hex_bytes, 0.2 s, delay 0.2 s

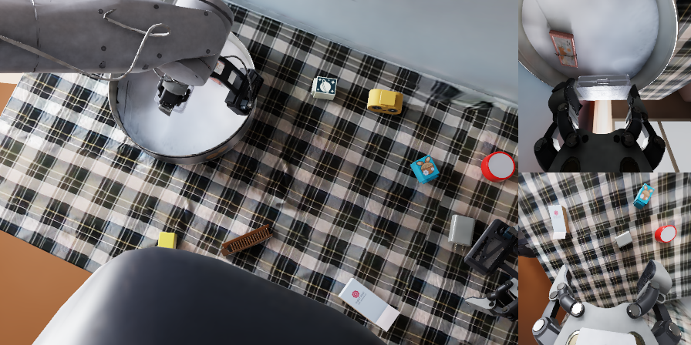R 346 847 16, -33 90 27, 64 0 77, 121. L -136 894 316, -22 97 9, -39 0 -92, 85. Camera 999, 0 98 19, 100 0 0

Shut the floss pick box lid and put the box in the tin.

8008008008008008000007CC7CB9D07E47F27A258E
